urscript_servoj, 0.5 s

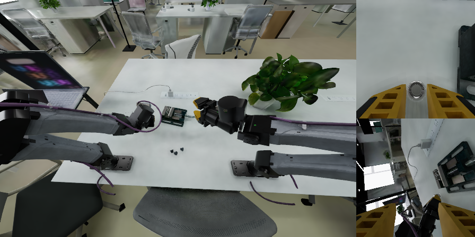R joints 61 65 33 11 21 102, 225 -62 195, 73 59 -35, -31 -16 -94, 46. L joints -46 78 24 2 -31 -35, 261 204 42, 73 -1 -69, 0 -100 1, 20. Camera -79 2 554, 55 4 -83, 4 -100 -2
servoj([1.0650, 1.1372, 0.5696, 0.1861, 0.3661, 1.7814]) # right
rq_move(129) # right
servoj([-0.7979, 1.3655, 0.4115, 0.0295, -0.5408, -0.6182]) # left
rq_move(200) # left

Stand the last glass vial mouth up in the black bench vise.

servoj([1.1160, 1.2743, 0.6289, 0.2502, 0.4078, 1.8013]) # right
servoj([-0.7113, 1.2399, 0.6311, -0.3905, -0.3491, -0.7430]) # left
rq_move(212) # left
